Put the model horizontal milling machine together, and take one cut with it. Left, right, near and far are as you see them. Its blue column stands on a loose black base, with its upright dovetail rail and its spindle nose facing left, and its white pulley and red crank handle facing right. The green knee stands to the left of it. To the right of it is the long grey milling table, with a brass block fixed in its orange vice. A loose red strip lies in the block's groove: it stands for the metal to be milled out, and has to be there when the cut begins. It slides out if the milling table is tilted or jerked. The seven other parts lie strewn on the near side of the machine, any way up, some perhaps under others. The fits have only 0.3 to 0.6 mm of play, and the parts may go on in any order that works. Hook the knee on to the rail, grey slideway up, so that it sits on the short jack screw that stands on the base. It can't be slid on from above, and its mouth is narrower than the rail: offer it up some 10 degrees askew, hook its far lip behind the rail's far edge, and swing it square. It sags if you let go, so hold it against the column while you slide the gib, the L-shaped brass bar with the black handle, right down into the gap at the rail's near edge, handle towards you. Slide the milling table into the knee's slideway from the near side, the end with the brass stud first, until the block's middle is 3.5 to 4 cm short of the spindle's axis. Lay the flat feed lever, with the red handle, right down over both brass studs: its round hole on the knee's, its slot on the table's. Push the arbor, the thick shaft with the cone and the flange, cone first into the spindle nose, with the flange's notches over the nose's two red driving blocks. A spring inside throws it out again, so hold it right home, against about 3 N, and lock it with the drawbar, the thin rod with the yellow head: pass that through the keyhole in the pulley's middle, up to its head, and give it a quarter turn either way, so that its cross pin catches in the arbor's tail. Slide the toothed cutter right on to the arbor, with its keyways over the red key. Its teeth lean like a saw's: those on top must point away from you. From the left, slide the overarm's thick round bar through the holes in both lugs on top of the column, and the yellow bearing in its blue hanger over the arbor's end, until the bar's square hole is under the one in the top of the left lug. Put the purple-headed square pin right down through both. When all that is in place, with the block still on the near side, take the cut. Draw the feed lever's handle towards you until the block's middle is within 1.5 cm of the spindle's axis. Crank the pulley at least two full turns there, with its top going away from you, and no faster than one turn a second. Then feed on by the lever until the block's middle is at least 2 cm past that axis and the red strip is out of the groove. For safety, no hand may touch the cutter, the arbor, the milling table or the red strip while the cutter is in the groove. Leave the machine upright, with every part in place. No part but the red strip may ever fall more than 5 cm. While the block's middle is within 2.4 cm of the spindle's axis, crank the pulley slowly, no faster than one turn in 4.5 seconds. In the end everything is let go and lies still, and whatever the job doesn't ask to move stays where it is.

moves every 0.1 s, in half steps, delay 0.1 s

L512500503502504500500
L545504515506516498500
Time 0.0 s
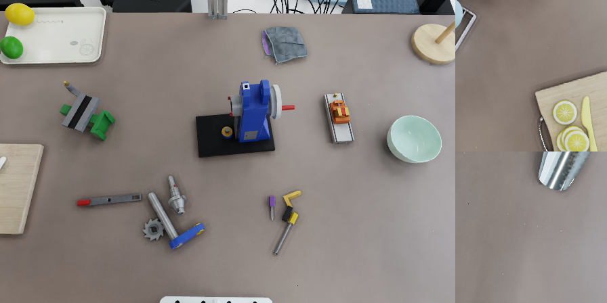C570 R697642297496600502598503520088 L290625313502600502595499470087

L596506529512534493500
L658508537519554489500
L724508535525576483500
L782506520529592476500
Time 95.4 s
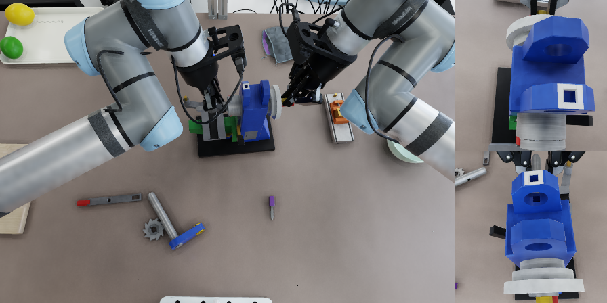C570 R536648336460590483490513599016 L499648331531595490511486402022

R498500498486500499490
R498500498494500500490
hold
hold
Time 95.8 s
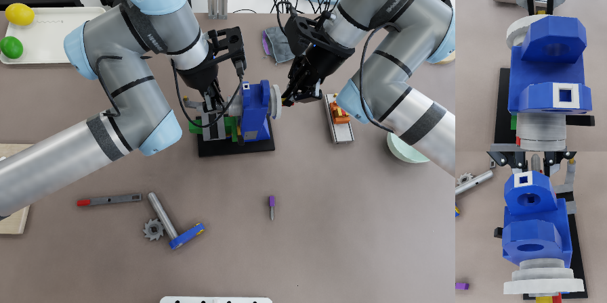C570 R536648336461589477490521597016 L499648331531595492511488401022

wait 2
L500500500
L498500500
L496500500
L494500498
L494500498
L494500498
L494500500
L494500500
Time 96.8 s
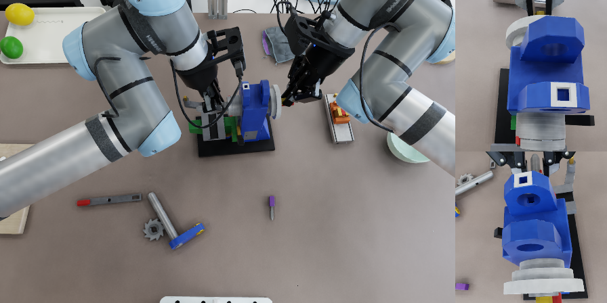C570 R536648336460589477490521597016 L499648331531595493511489401022

L496502500
L496502500
L496502500
L496502500
L496502500
L496502500
L496502500
L496502500
L496500500
R500500498498500500540 L498500500498500502540
R500500500498500500540 L500500500498500502540
R500500500498500500540 L500500500498500500540
R500500500500500500540 L500500500500498500540
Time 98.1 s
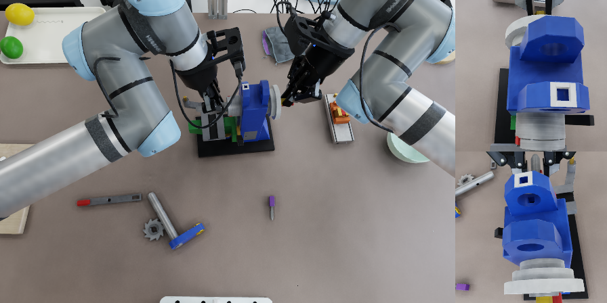C570 R535648335460589476490521597021 L499648331531595492511489401023

R502500502500500500540 L500498502500498500540
R502500502500500500532 L502498502500500500531
R502500502500500500519 L500498502500500500516
R502500502500500500517 L500498502500500500510
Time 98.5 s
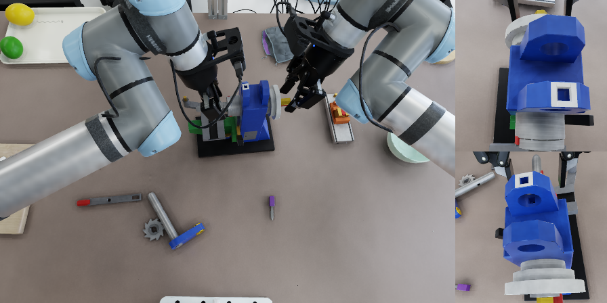C570 R535648335460589476490522597060 L499648331531595492511488401062

R502500502500500500508 L500498502500500500509
hold
hold
hold
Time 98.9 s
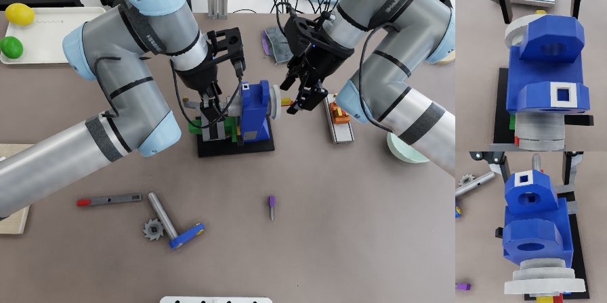C570 R536648336460589476490522597073 L499648331531595492511488401072

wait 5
L496492492
L480470473504496496500
L459440446506494494500
L437414421507490490500
L427400408507490488500
L433410416505490490500
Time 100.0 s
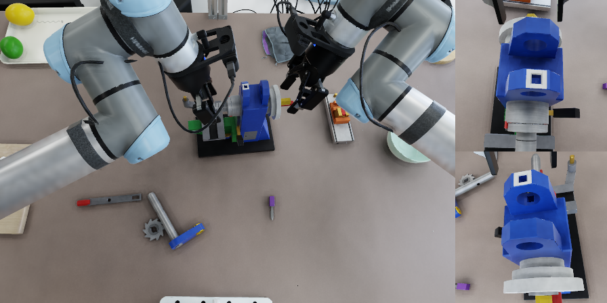C570 R536648336460589476490522597073 L495641326533594495513490401072

L450434439504494492500
L468458462502496496500
L483478479
L491490488
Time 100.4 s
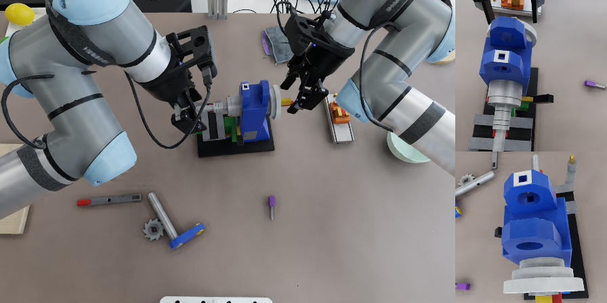C570 R536648336460589476490522597073 L489633318537593497516491402072

L496496494
L496498496
hold
hold
